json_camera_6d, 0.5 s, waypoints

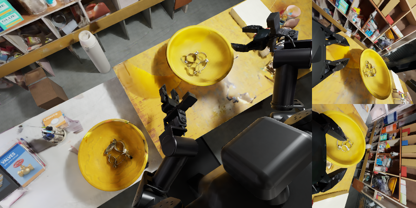R 395 -338 911, -65 -33 69, 60 -77 20, 103. L 61 -75 906, -8 -67 74, 82 37 43, 51. Camera 1153, 0 -26 -97
{"right": {"position": [0.395, -0.338, 0.911], "rotation": [-0.466, -0.542, -0.700, 0.605, -0.772, 0.195], "gripper": 0.103}, "left": {"position": [0.061, -0.075, 0.906], "rotation": [0.560, -0.642, -0.523, 0.825, 0.372, 0.427], "gripper": 0.051}}

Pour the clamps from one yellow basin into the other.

{"right": {"position": [0.395, -0.338, 0.911], "rotation": [-0.466, -0.542, -0.700, 0.605, -0.772, 0.195], "gripper": 0.103}, "left": {"position": [0.132, -0.096, 0.908], "rotation": [0.842, -0.297, -0.451, 0.504, 0.732, 0.459], "gripper": 0.050}}
